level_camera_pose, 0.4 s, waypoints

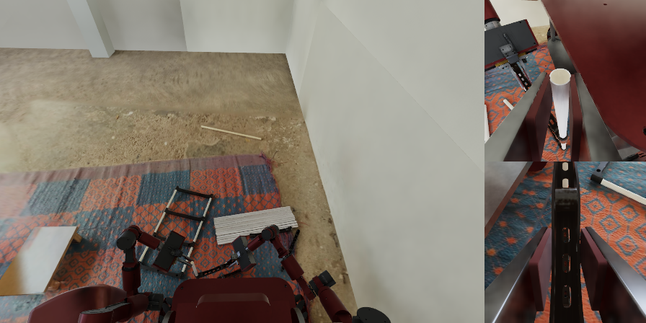R -30 1258 425, -63 74 -24, -36 0 93, 19. L -210 1064 363, 83 50 -26, -30 0 -95, 12. Camera 1460, 2 73 69, 100 -3 0
R493814356437574476464500593019 L448766341583550474470500405012

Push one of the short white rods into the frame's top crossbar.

R493814356437574475463500593000 L448768341581551472467500405000
